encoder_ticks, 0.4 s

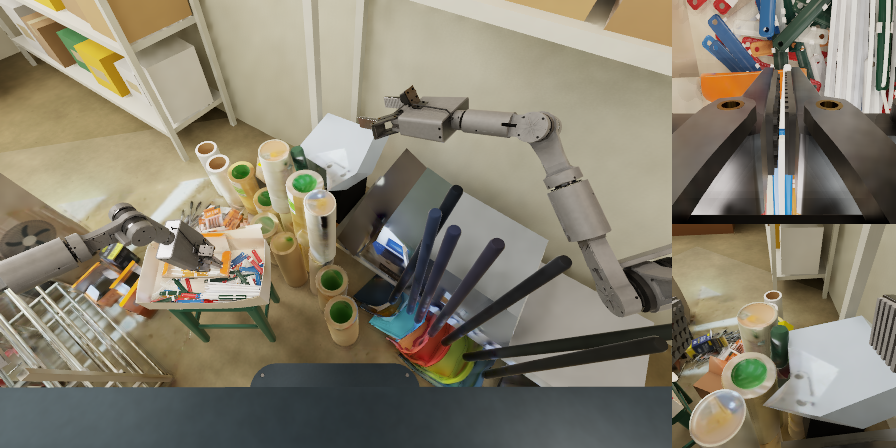R joints -69 86 92 -99 55 53 -31, 666 -84 905, 62 69 -37, 75 -66 1, 81. L joints 64 78 -53 -73 -43 60 53, 475 337 535, 15 -24 -96, -99 4 -16, 2. Torso joints 17. Base. Camera 64 -1 1357, 56 0 -83, 0 -100 0
1260,3026,3091,918,2675,2651,1698,81,2776,2938,1450,1217,1556,2727,2654,2,17,0,0,2048

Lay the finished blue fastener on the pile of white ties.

1260,3026,3091,918,2675,2651,1698,81,2737,3061,1543,1220,1711,2865,2475,0,17,0,0,2048
